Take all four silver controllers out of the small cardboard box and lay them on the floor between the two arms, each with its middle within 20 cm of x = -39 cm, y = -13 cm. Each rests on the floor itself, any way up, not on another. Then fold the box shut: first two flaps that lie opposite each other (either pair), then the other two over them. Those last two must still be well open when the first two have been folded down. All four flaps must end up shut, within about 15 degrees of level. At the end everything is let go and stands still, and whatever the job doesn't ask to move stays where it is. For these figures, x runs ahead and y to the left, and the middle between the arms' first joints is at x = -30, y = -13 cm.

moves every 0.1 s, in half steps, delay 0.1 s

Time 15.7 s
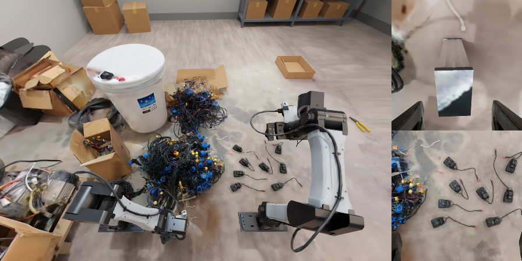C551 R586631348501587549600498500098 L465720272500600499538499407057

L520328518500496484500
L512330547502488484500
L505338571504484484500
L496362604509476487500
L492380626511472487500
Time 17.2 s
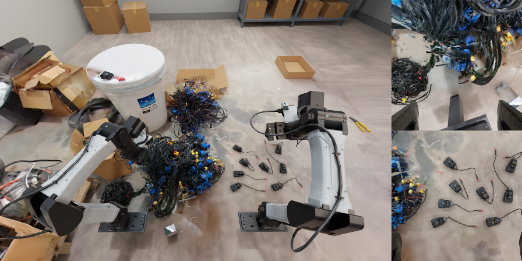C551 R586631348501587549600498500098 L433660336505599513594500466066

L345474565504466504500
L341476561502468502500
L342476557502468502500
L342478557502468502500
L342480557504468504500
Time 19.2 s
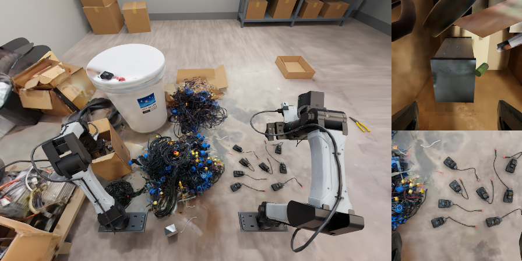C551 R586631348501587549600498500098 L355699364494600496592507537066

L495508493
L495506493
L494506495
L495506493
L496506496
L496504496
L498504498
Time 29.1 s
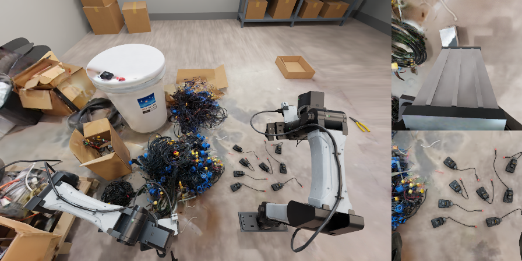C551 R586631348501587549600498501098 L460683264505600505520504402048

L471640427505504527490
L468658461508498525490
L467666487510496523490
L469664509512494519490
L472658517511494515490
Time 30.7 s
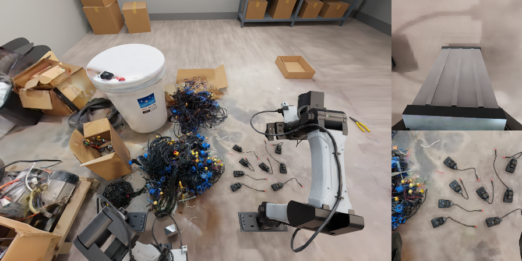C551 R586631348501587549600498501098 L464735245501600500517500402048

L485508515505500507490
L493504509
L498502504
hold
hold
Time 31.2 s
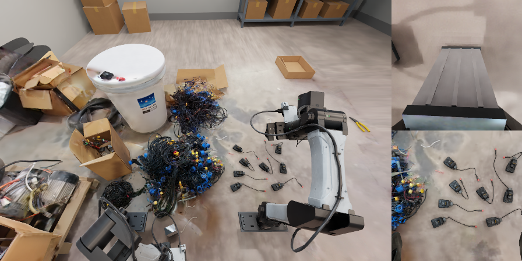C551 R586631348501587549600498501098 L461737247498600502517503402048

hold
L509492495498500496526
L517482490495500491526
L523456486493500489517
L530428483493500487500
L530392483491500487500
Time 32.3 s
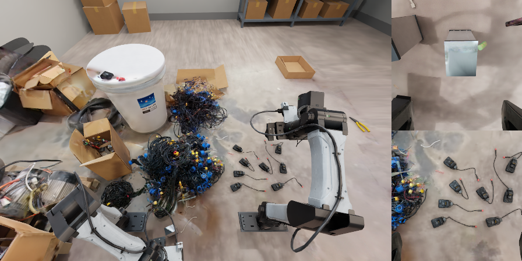C551 R586631348501587549600498501098 L461705248500600502519502402073

L507370599507474473500
L506388623513468469500
L504406647519464466495
L505416657524462464495
L502422665528462464495
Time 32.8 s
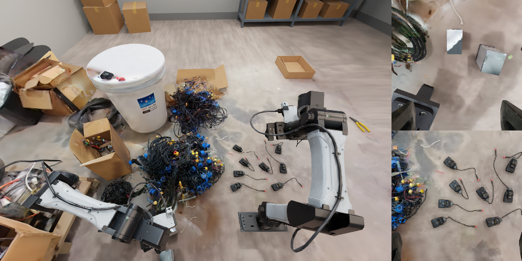C551 R586631348501587549600498501098 L458681272513599508543502410070

L498426669529464467500
L484428667531466471500
L472428664531468475500
L461434659528470479495
L449442652524472484495
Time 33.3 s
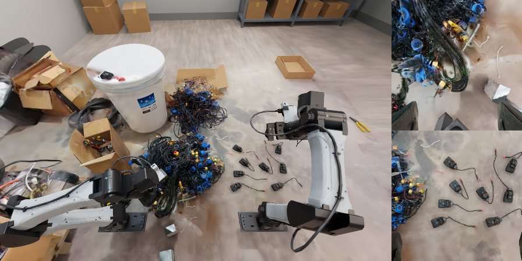C551 R586631348501587549600498501098 L454669307525592531575503434065

L432450638517474488500
L423452629515474487500
L410456616511476487500
L401460607511476487500
L390460596511476487500
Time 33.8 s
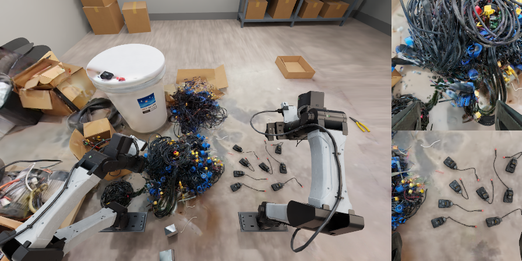C551 R586631348501587549600498501098 L433661337516587547594502465062

L385462589511476489500
L378462583511476493500
L374464582511476495500
L368468582511474495500
L363468583512472497500
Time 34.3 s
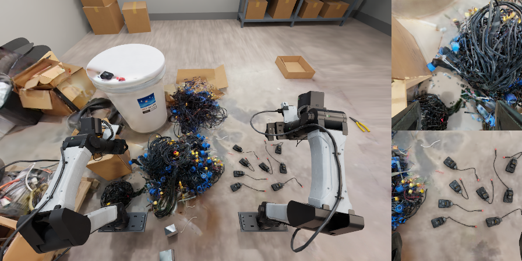C551 R586631348501587549600498501098 L404658354505586550600498493062

L361468583510470499500
L357470583510468499500
L358476581510466499500
L358486577508462499500
L387528564503466494500
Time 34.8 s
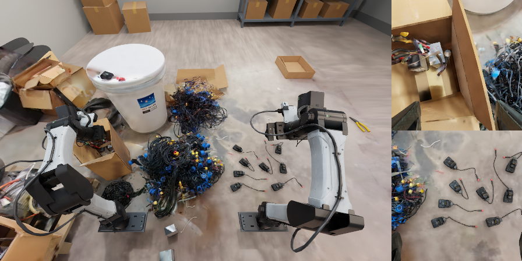C551 R586631348501587549600498501098 L373656370493585551598497519062

L413568550499470492500
L461612530497480492500
L494636522499490492500
L518656506497496490500
L524662504495500489500
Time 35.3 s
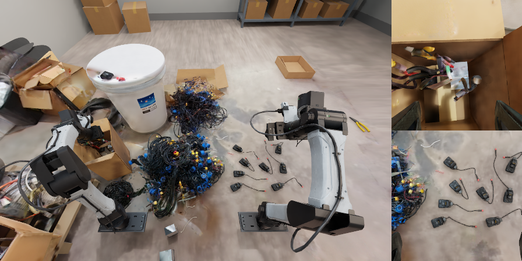C551 R586631348501587549600498501098 L360674379488585552594494532062

L524646506497500492500
L519626510
L509574515504500498500
L498532518510498503500
L499506514510498503500
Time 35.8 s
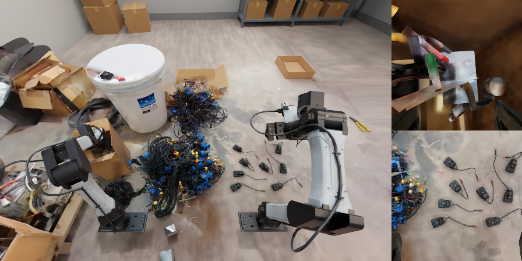C551 R586631348501587549600498501098 L362699382489585552594493533062

L501504506
L506508499
L506508501
L506508501
L506508501
L504506500
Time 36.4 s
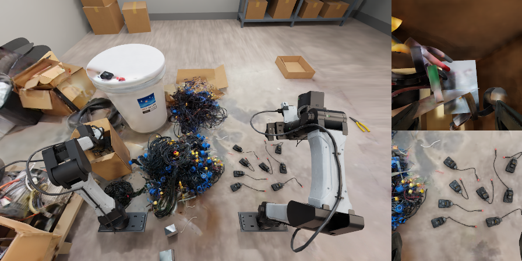C551 R586631348501587549600498501098 L361699383487583555594493533062

L504504500
hold
hold
hold
hold
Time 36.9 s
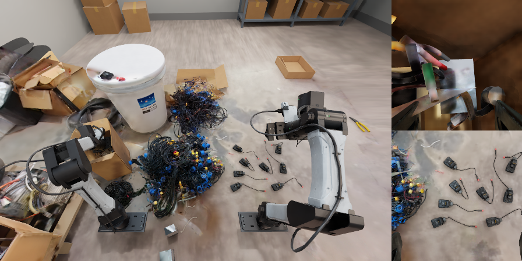C551 R586631348501587549600498501098 L362699383488583555594492533062

hold
L504534496494502497500
L511564493490502495500
L513578493490502495500
L510570497494502497500
L499530508504500502500
L491502515508498505500
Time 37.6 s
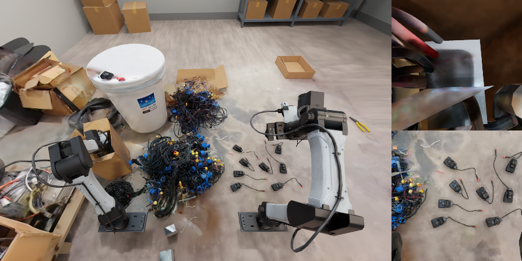C551 R586631348501587549600498501098 L363711383490585552594492532062

L493492511506498503500
L495494506
L498496504
L498496504
L498496504
L498496504
L498496504
L498496504
L498496504
L498496504
L498496504
L498496504
L498496504
L495482508506500503460
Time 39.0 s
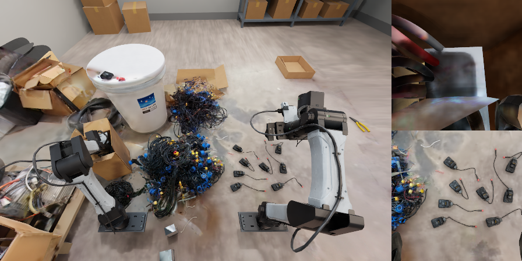C551 R586631348501587549600498501098 L363711384489583554594492533062

L491468513508500505460
L489438513510500505483
L489408513512500505486
L489358511515500508487
L485310515521500512487
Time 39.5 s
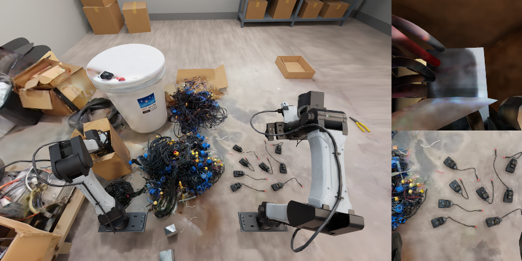C551 R586631348501587549600498501098 L363710382489586550594492534036

L478264524526500519490
L478246524526498523490
L482260516520496522490
L485280511516494520490
L495302514511496515490
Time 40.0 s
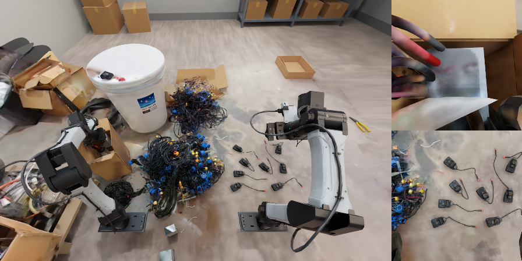C551 R586631348501587549600498501098 L361676383484585550593496536036

L500312516509496513490
L500324518511498511490
L500348516511498509490
L502392498508496505490
L503418488506496503490
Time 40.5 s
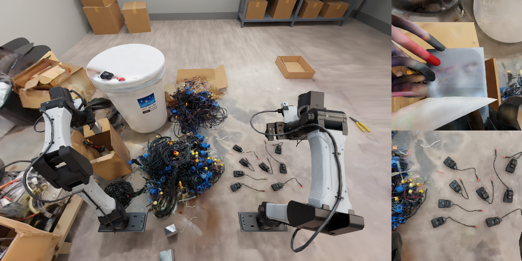C551 R586631348501587549600498501098 L363645384481585550593499536036

L501444488506498503490
L498460496508498505490
L498472500508498505490
L498476498506498503490
L498474498506500503490
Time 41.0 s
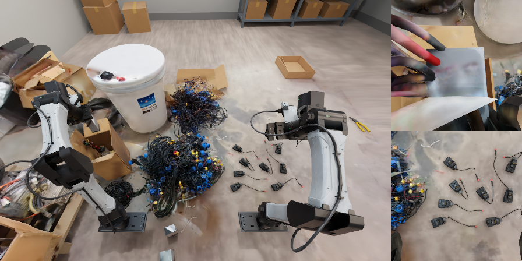C551 R586631348501587549600498501098 L363640383481585549593500538036

L500474500508500503490
L500476500508500503490
L500480498506500503490
L500480498506500503490
L500480498506500503490
L500482498
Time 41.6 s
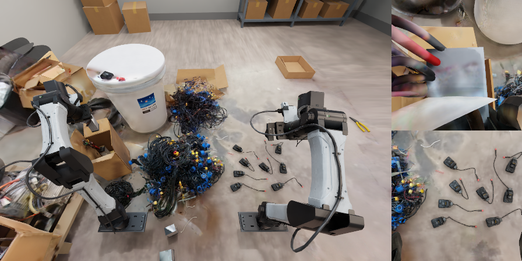C551 R586631348501587549600498501098 L363639383480585549593500538036

L500484498
L500486496
L500486496
L502490496
hold
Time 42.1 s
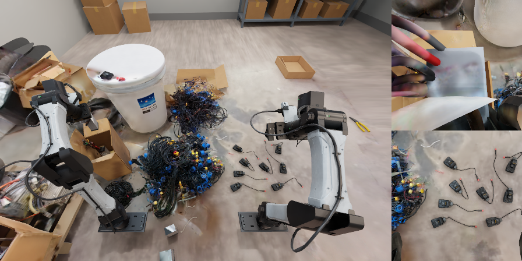C551 R586631348501587549600498501098 L363637383479584551593500538036

hold
L500504500
L500504500
L500504500
L500504500
L500504500
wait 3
L538498500500508500490
L574492501500518500490
L621494500500528500490
L647500500500534500490
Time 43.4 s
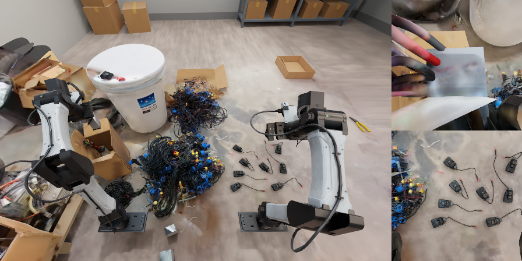C551 R586631348501587549600498501098 L369635383481583553594501533036

L660516483496540498490
L660528467494542497490
L653542438494544497490
L646548422496546500490
L643550409496550500490
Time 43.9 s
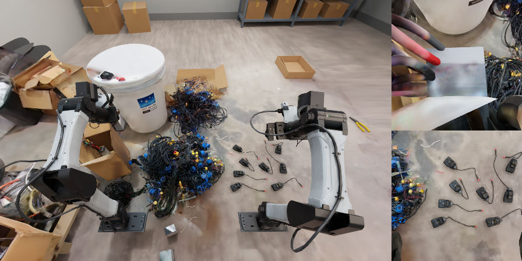C551 R586631348501587549600498501098 L403636377497582557600501504036

L642552407496552500490
L643556409494554499490
L643560409492554499490
L641562409492552499490
L637562409492550501490
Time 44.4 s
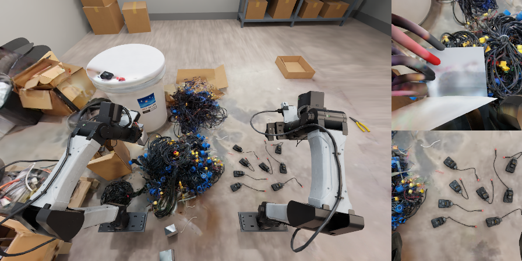C551 R586631348501587549600498501098 L434643357518581556594501467036

L630564402492548501490
L622564397492546503490
L605568386491544505490
L596570381491544505490
L577572371493542505490
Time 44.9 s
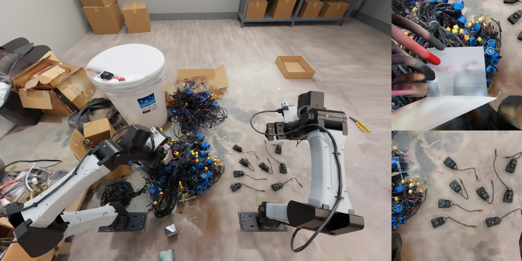C551 R586631348501587549600498501098 L463652334540581543573500431036

L567574364493542505490
L550576356495542508490
L540576355495540510490
L526586354495538514490
L522594355496536518490
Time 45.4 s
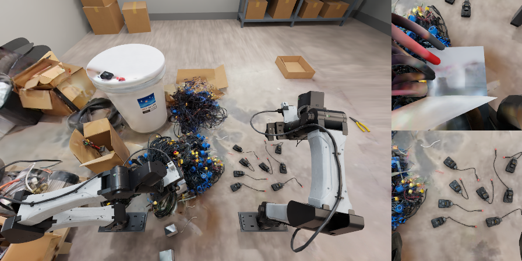C551 R586631348501587549600498501098 L478662302554581523541499409036

L516598357500534518490
L513596361502532518490
L510606370504530518490
L508616380506528517490
L500640400508522517490
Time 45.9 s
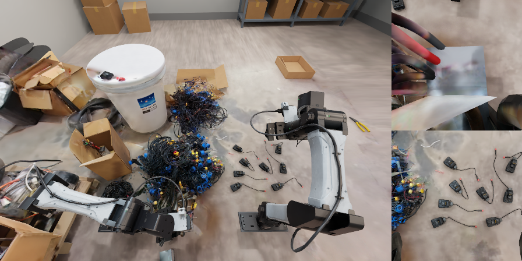C551 R586631348501587549600498501098 L485676268556583502507498400036

L494658415510520517490
L485682450512510519490
L478696480514504517490
L473696507514496517490
L470690523515494515490
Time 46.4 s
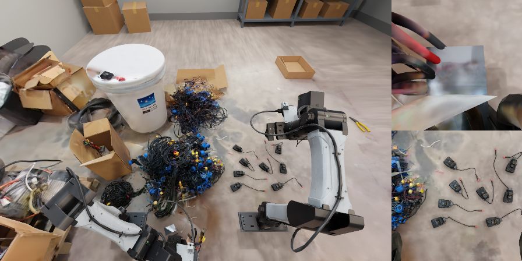C551 R586631348501587549600498501098 L490705249555583493492497400036

L476656524513494513490
L478628522511494511490
L486584517508494505490
L492556515504494500490
L486538517506496503490
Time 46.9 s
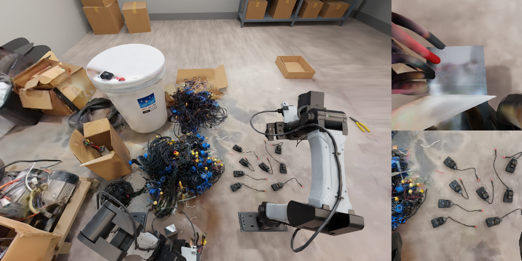C551 R586631348501587549600498501098 L492727247557582493494496400036

L478534520507496507490
L472534523509496509490
L474532524509496509490
L472532523509496509490
L471534525511496511490
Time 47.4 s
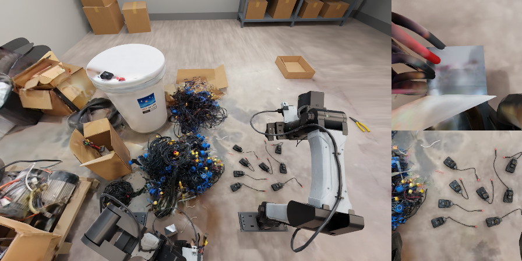C551 R586631348501587549600498501098 L494728247559580493494495400036

L474528522509496509490
L485516515506498505490
L491508507
L496504504
hold
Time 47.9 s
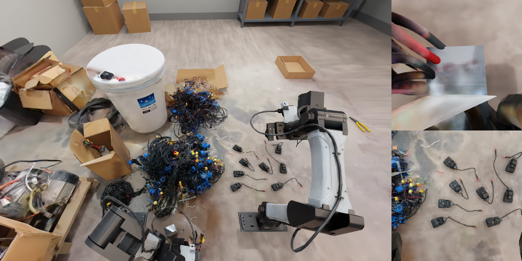C551 R586631348501587549600498501098 L490732250556583497495499400036

hold
hold
L507488495498500498526
L513476491497500494526
L519442488495500491516
L524414484491500489500
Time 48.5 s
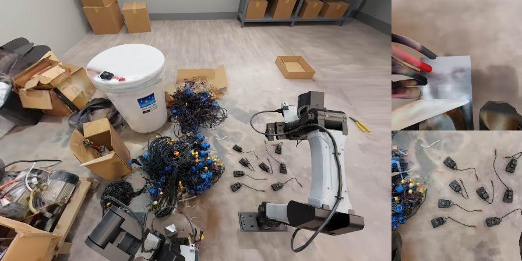C551 R586631348501587549600498501098 L491731250556582498496500400061

L523374486491500487500
L521352490491500489500
L516326500491498489500
L513312509491498487500
L498322542493488489500
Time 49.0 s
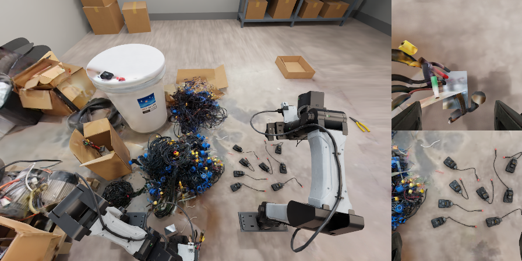C551 R586631348501587549600498501098 L491705250558581497496499400061

L487338575495478493500
L475372612496466498500
L469392634496458498500
L462414649496452498500
L459426653496452498500
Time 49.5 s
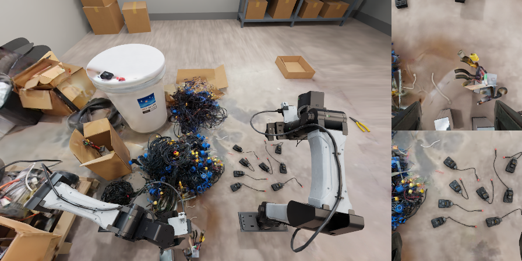C551 R586631348501587549600498501098 L484679272557581511520499402061

L457440651496454502500
L456450648497458506500
L450458642495462508500
L444460639493462507500
L433460632493464505500
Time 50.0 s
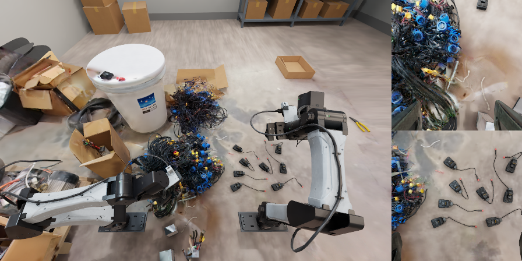C551 R586631348501587549600498501098 L473669309544583534561501420061

L423456627494464503500
L406456616496464500500
L397456609496462500500
L383462593496464500500
L375464586496464498500
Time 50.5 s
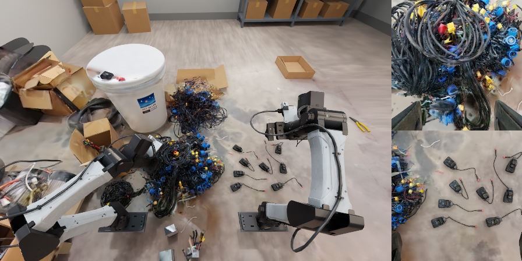C551 R586631348501587549600498501098 L451662338524585547587503451061

L365470571496466498500
L362472561496468496500
L358476551496472496500
L357476547498474496500
L359478545498476496500
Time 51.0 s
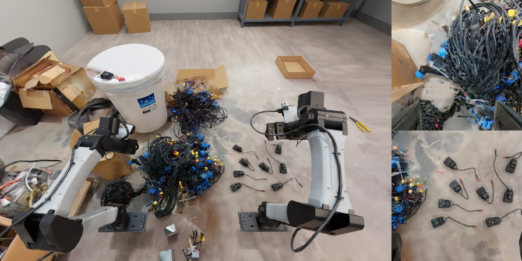C551 R586631348501587549600498501098 L417658354505586551599504485061

L359478545501476494500
L359478549501474494500
L357476550503472494500
L354476552504472496500
L352480554504470496500
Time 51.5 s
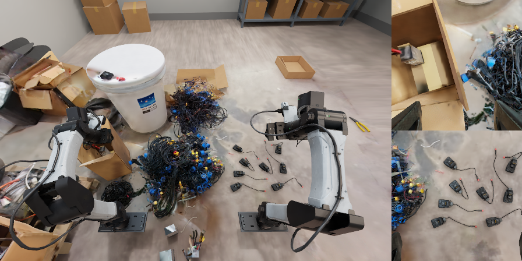C551 R586631348501587549600498501098 L382656365490587549599504514061

L356494552504468496500
L359508549502468496500
L397560530497472494500
L430602517493476493500
L476644502491486493500
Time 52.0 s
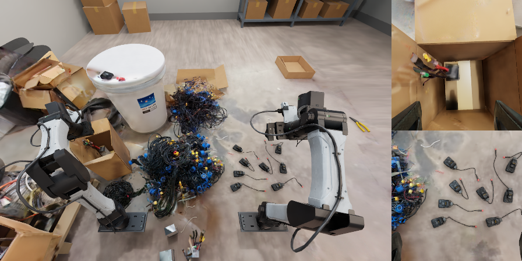C551 R586631348501587549600498501098 L353660375478586546593505535061

L503676490489492493500
L508678483489494491500
L504664484491496491500
L499644490493498493500
L501632492495500493500
